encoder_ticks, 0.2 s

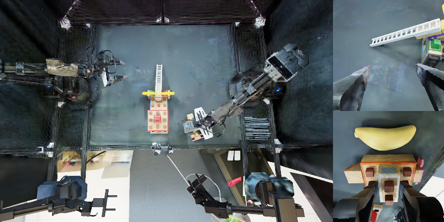R joints 37 2 33 -8 39 25, -214 -163 61, -10 26 -96, -95 -30 2, 34. L joints 8 -48 69 37 8 -40, 56 190 173, 19 -86 -47, -97 -22 1, 60. Camera -310 -5 1035, 19 -1 -98, -1 -100 1
2468,2066,2420,1960,2495,2338,34,2137,1505,2838,2470,2139,1596,60

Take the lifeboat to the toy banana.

2469,2060,2414,1951,2490,2344,48,2137,1505,2838,2470,2139,1596,60
